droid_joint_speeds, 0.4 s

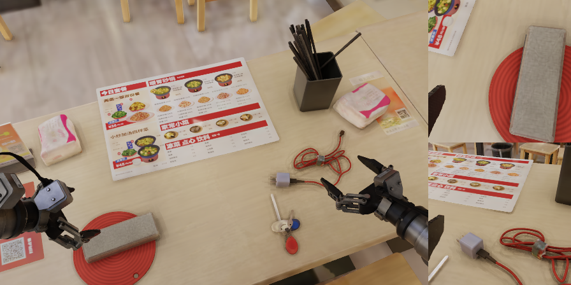R joints -101 63 73 132 40 -31 -26, 416 -341 146, 92 23 -30, 24 -97 -1, 100. L joints -2 -24 27 -103 -35 41 61, 495 171 138, 25 -56 -79, -95 -29 -9, 100. Camera 62 59 959, 51 -18 -84, -33 -94 0

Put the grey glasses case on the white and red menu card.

[0.00, 0.00, 0.00, 0.00, 0.00, 0.00, 0.00, 0.00, -0.44, -0.19, 0.45, 0.24, 0.20, -0.17, 0.43, 0.00]
